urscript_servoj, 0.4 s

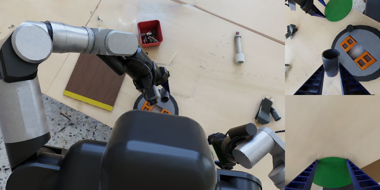R joints 20 -71 8 -144 -61 79 14, 112 -273 14, -6 11 -99, -87 -49 0, 70. L joints -112 47 -117 -97 -13 -35 47, 294 -53 127, -32 -59 -74, -46 78 -42, 33. Camera 92 -1 983, 21 3 -98, 14 -99 0
servoj([0.3419, -1.2359, 0.1334, -2.5066, -1.0698, 1.3754, 0.2432]) # right
rq_move(83) # right
servoj([-1.9542, 0.8125, -2.0482, -1.7007, -0.2201, -0.6186, 0.8193]) # left
rq_move(174) # left

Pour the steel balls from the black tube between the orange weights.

servoj([-1.9561, 0.6607, -1.9851, -1.4450, -0.3189, -0.9181, 0.9010]) # left
rq_move(255) # left
